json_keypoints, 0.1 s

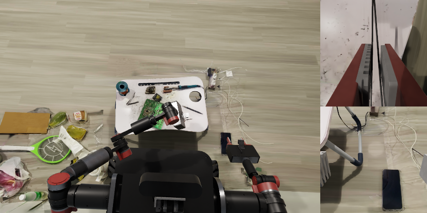R 307 -394 118, 77 2 -64, 1 -100 -2, 70. L 424 -103 81, 8 -37 -92, -98 -20 0, 7. Camera 40 34 1248, 37 0 -93, 4 -100 1
{"right": {"points": [214.5, -396.6, 194.4, 306.1, -348.9, 118.5, 307.4, -438.8, 116.8]}, "left": {"points": [414.5, -58.2, 192.3, 410.5, -105.6, 81.3, 437.1, -100.2, 81.4]}}

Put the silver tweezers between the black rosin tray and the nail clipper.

{"right": {"points": [214.6, -396.7, 194.5, 306.3, -349.0, 118.7, 307.5, -439.0, 117.0]}, "left": {"points": [413.7, -56.1, 198.7, 414.8, -106.0, 89.0, 433.3, -93.5, 85.8]}}
